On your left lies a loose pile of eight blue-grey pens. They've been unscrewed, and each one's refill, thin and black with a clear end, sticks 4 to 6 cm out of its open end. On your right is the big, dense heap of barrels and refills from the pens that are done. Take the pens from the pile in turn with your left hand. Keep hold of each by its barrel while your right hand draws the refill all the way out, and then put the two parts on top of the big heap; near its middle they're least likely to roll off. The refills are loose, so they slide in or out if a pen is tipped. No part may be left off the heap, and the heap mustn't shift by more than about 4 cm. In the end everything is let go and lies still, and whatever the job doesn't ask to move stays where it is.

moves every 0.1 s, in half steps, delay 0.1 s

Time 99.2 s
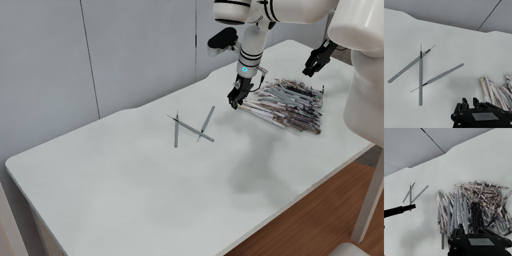C538 R592669535447583483566553554026e680582523 L532678504490596528569486571019e521573439

L430514471494496506500
L432516471494494506500
L436516471494496506500
L459510481e491516483
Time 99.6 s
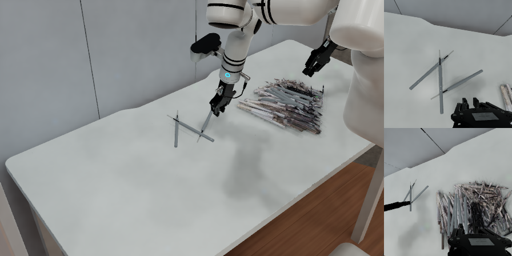C538 R592669535447583483566553554026e680582523 L519681498486596524568492573019e518574435

L465512487498496502500e495518486
L465518483496498504500
L465518481
L481512491
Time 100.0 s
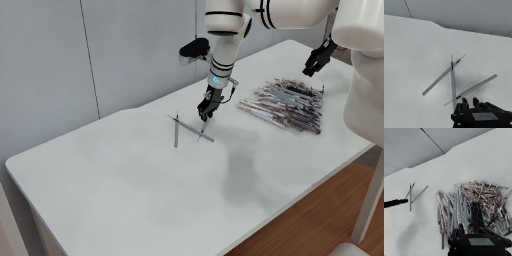C538 R592669535447583483566553554026e680582523 L512683496483596522568495573019e517576433

L483512491498496502500
L484512493
L486514493498500502500
L488512495498500502500
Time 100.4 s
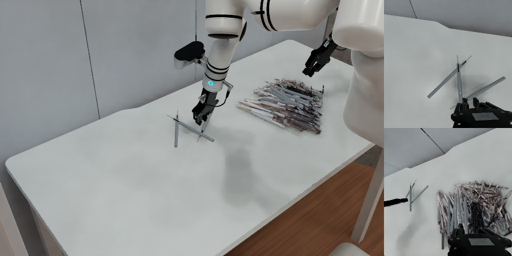C538 R592669535447583483566553554026e680582523 L508685494482596521567497574019e518577433

L490510495496498502500
L492512495
L492512497498498502500
L496510498
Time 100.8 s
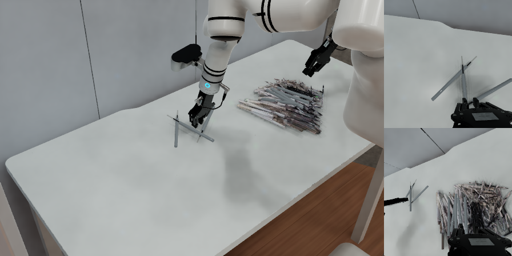C538 R592669535447583483566553554026e680582523 L506687494480596519566499575019e519579434

L500506498
hold
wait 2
L496504502
L494508506
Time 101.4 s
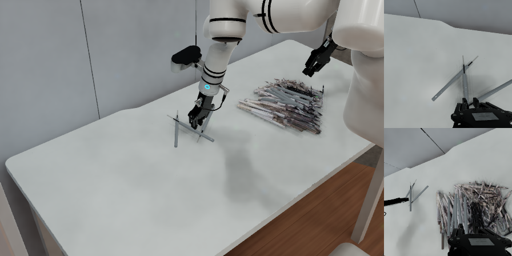C538 R592669535447583483566553554026e680582523 L505688494479596518566500575019e519580434

L498508506
L502508506
L499510508
L500508506
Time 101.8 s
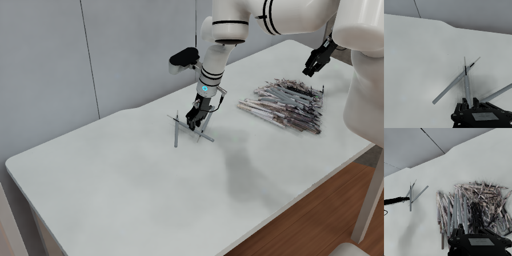C538 R592669535447583483566553554026e680582523 L503690494479596518566500575019e521581435

L502508506
L499510508
L502508506
L504510504
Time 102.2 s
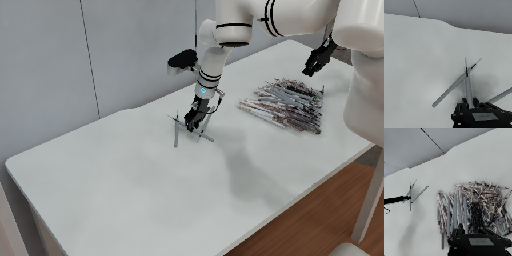C538 R592669535447583483566553554026e680582523 L503692495479596518566500575019e523583436

L502512506
L502510504
L504508504
L502510504
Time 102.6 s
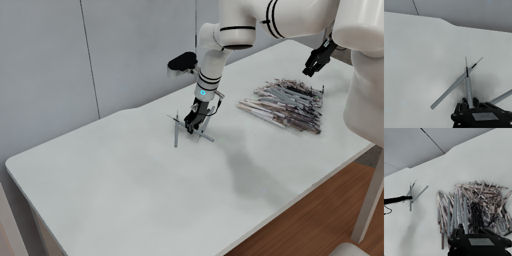C538 R592669535447583483566553554026e680582523 L503694496479596518566500575019e525585437

L502508504498500500493
L504504502498500500493
L506502502500500498483
L504502500500500498487
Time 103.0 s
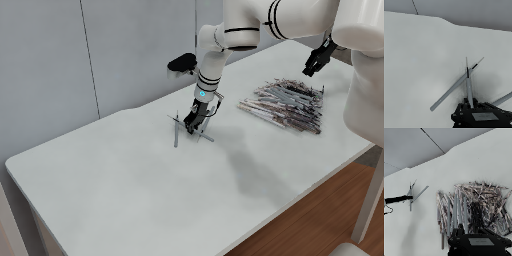C538 R592669535447583483566553554026e680582523 L503695496479596517566501575008e526586438

L502500500500500500493
L502500500500500500493
L502500500500500500493
hold
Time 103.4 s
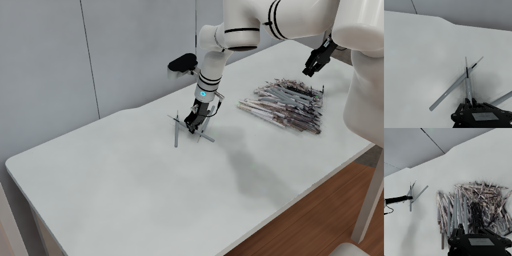C538 R592669535447583483566553554026e680582523 L503695496479596517566500575008e526586438

hold
L500488500
L500474500
L500456502502502500493
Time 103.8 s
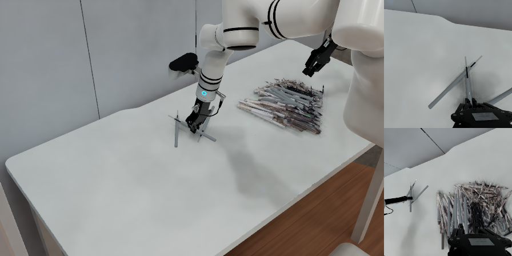C538 R592669535447583483566553554026e680582523 L504693496480597517566500575008e524584437

L504444504504504498493
L514440505506504496493
L524442508506504496493
R494500498 L539454509506506496493
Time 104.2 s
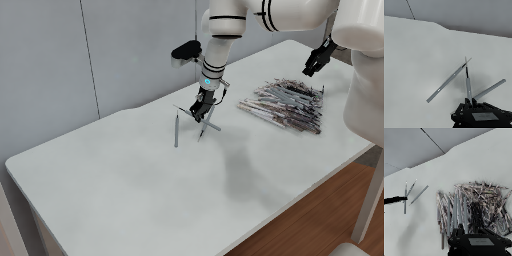C538 R592669535447583483566553554026e680582524 L509683497484597521568495573008e518577434

R486500493 L547462511508506495493
R477498486500500502500 L555472512508506495493
R471498484500502502500 L555478514508506495493
R467500482 L561484514506508494493
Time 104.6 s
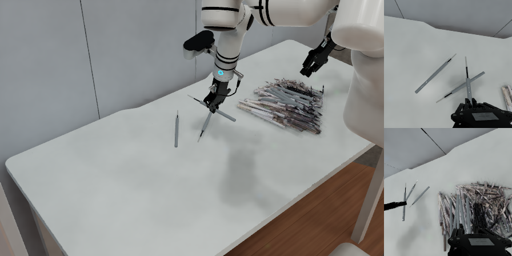C538 R589669533446583484567553552026e678582524 L521677499490596527571488570008e516573432

R463498479502500502500 L561486514506506494493
R461498479 L563488517506506494493
R463498479502500502500 L569492515507506492493
R463498479 L571494515509506493493
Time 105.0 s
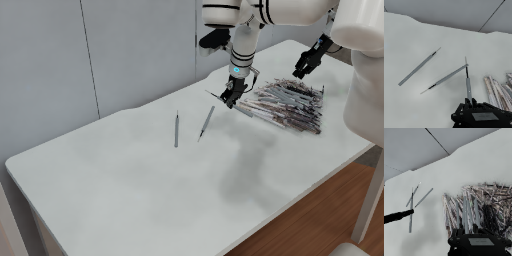C538 R582669530445583486567553552026e675583525 L534675501495595531572482567008e516573433

R464498477502500500500 L571496515509508493493
R461498479502502500500 L569498513507508492493
R461496479 L569498513507506492493
R463498479502500502500 L573498515507508492493
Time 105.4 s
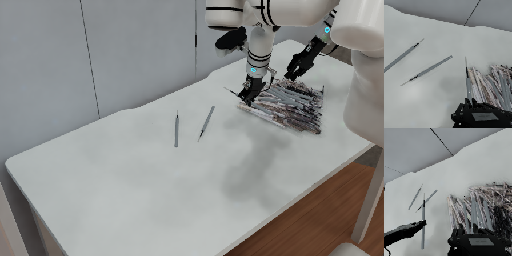C538 R575668527445583488568553551026e671583526 L548674504501594535574475563008e518574435

R463498479 L573498515507508492493
R477500484 L545498509504504496493
R479498486502500502500 L538500507504504496493
R481500487 L539500509504504496493
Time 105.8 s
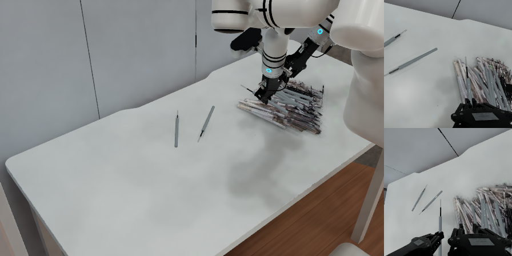C538 R570668525444582490569553550026e667584527 L557674506506592538575471560008e521577437

R477498484 L546500507502504494493
R485500489 L530500506
R487502491 L524500506502502496493
R488502493500502500500 L522498506504502496493
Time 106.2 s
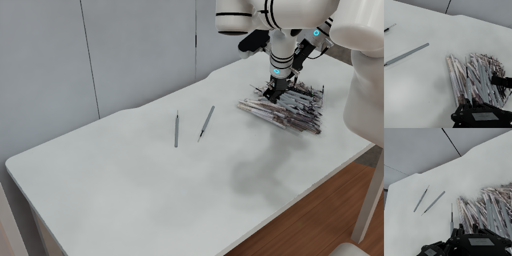C538 R567668522444582490568553550026e664584527 L564675507509592539575468558008e522578438

R486500493 L522498506504502496493
R491500491 L518500503502502496493
R491500491 L518500503
R489502491 L518500503502502496493
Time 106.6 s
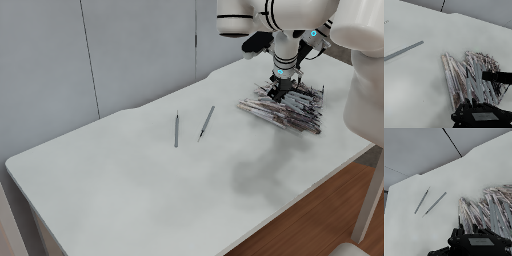C538 R564667522443582490568553550026e663585527 L568675507512591541575465556008e523579438

R487502489500502500500 L516500505504504496493
R490502493 L512500503
R494502494 L506500500
R498500496 L504500498
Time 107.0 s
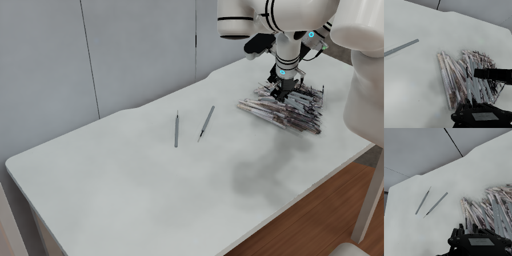C538 R563668520443582491569554549026e661585527 L570674508514590542575463554008e523580438

hold
hold
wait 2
R491510507
R483520515
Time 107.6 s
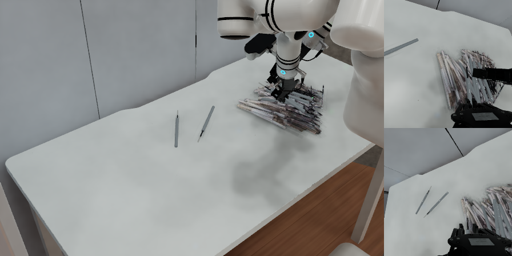C538 R562668521443582491569553550026e660586527 L570674508514590542575463554008e523580438

R477526512
R475528508
R480524503500500500489
R484520499500500500489
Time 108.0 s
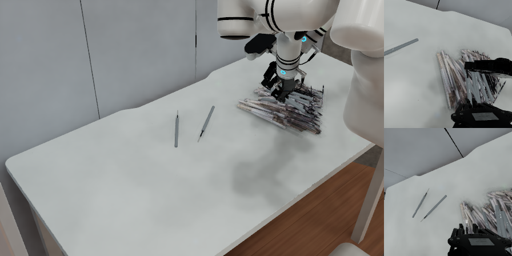C538 R558674524443582491569553549023e656588526 L570674508514590542575463554008e523580438

R490510497500500500478
R496504498500500500484
R498502500500500500494
hold
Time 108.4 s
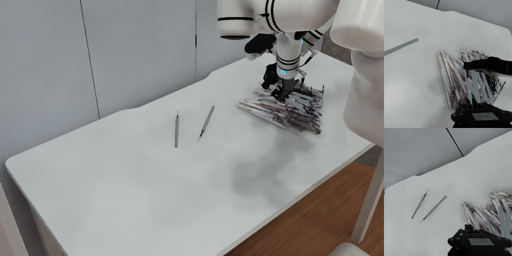C538 R557675523443582491569553550003e654589526 L570674508514590542575463554008e523580438

R491500511
R484500523
R475500534
R473502536
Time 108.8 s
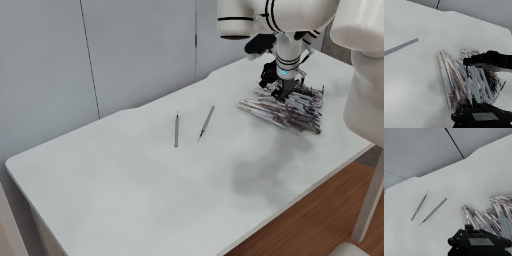C538 R554675527443582491569553550003e651589526 L570674508514590542575463554008e523580438

R471500538
R471500538
R469500538
R471502536
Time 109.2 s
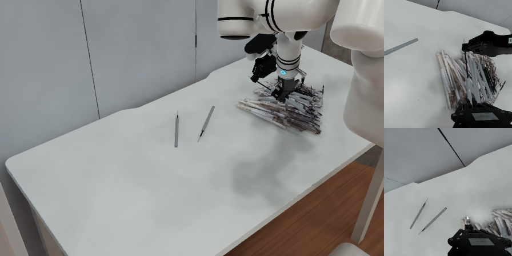C538 R548675536443582492569553550003e643590524 L570674508514590542575463554008e523580438

R476502530
R478500524
R490500521498500498498 L502500506
R502500522498498496498 L503500510500498500493
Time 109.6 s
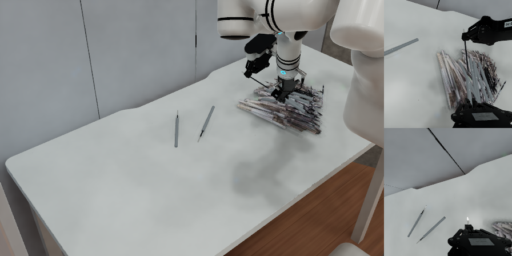C538 R545675542444582492569552551003e636589523 L570675508514590542575463554008e524580439

R528500526500498494498 L508500523500496500493
R542500525500498494498 L512500529498496502493
R558504524500496494498 L518500533498496502493
R567506521500498494498 L521500538498496502493
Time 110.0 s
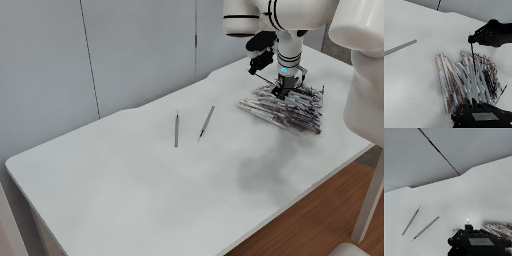C538 R553676547448585491569548553003e637588524 L571675513511590541574464558008e528580442

R569506515500498494498 L521502540498496502493
R571510511501496492498 L521502540500496502493
R572512507503496492498 L521506538500496502493
R568514503503496492498 L521506538498496502493
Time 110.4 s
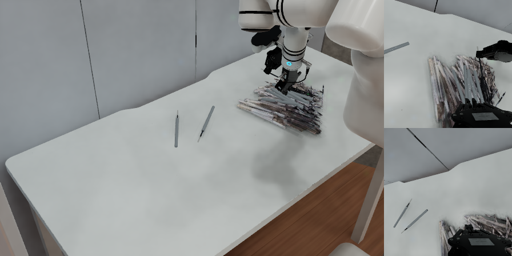C538 R566677548452587490570545555003e645588526 L574676521508591541572466561008e536580448

R544510503 L518504523
R536510503500500496498 L517504517
R536510497500498496498 L511506521500498500493
R542514497 L512506523500496500493
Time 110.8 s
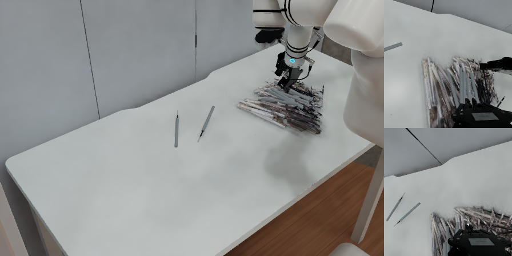C538 R574679548455589490571542557003e651588527 L576677526507591540571467563008e543581451

R528508500500500496498 L513504515
R520510499500498496498 L511506511500498502493e525492512
R516510499 L507508513e525492512
R516512497500500496498 L509504515
